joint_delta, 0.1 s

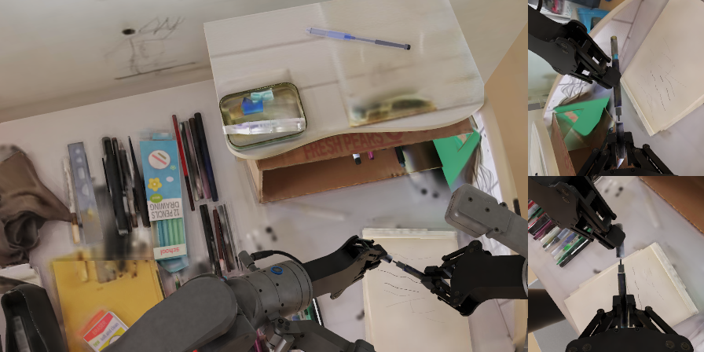R joints -5 64 -30 -117 36 37 27, 287 -140 103, 19 59 -78, 85 -49 -16, 7. L joints -19 39 65 -109 44 0 -27, 318 -74 111, 30 -78 -55, -43 41 -81, 10. Camera 150 80 905, 34 -3 -94, -8 -100 0

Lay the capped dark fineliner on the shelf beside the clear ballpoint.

R511489493501494512500493 L502495504499506508498490
